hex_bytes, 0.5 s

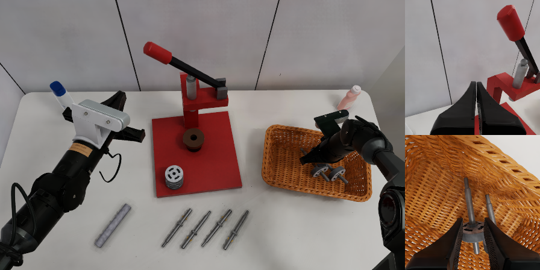R 335 848 376, -6 98 16, 95 0 32, 27. L -166 552 378, 31 13 94, 95 0 -31, 0. Camera 927, 0 88 47, 100 0 0

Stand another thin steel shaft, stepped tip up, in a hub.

8275B75CD82E7D8551B91800800800800800800FFF
